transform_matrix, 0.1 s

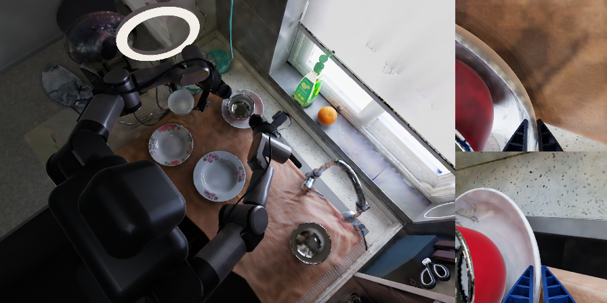R 559 102 23, 38 55 -75, 14 -83 -54, 7. L 537 272 30, 31 -24 -92, -17 94 -30, 8. Camera 167 -181 1129, 19 23 -96, 78 -63 0
right matrix: 0.915 0.140 0.378 0.559 -0.100 -0.830 0.549 0.102 0.390 -0.540 -0.746 0.023; gripper: 0.007
left matrix: -0.938 -0.165 0.306 0.537 -0.243 0.941 -0.236 0.272 -0.249 -0.295 -0.922 0.030; gripper: 0.008

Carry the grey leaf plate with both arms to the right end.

right matrix: 0.913 0.143 0.382 0.559 -0.103 -0.826 0.555 0.104 0.395 -0.546 -0.739 0.026; gripper: 0.000
left matrix: -0.937 -0.164 0.307 0.537 -0.242 0.941 -0.235 0.272 -0.250 -0.294 -0.922 0.029; gripper: 0.000
